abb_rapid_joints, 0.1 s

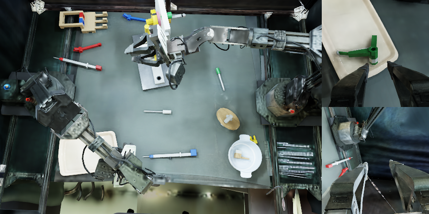R joints -10 0 7 -121 -21 35, 22 92 343, -16 94 -31, 9 33 94, 35. L joints -37 45 -24 -3 118 147, -229 182 61, 45 63 -63, 89 -26 38, 29. Camera -303 -5 972, 27 2 -96, 4 -100 -1
T_ROB_R: MoveAbsJ [-9.7,-0.3,6.8,-121.5,-20.7,35.4], vmax, fine, tool0;
T_ROB_R: g_MoveTo 35.0;
T_ROB_L: MoveAbsJ [-37.4,44.8,-23.6,-2.9,118.0,147.4], vmax, fine, tool0;
T_ROB_L: g_MoveTo 29.3;

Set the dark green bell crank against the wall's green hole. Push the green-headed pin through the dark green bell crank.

T_ROB_R: MoveAbsJ [-15.4,-1.2,4.6,-125.9,-36.3,35.1], vmax, fine, tool0;
T_ROB_L: g_MoveTo 29.5;
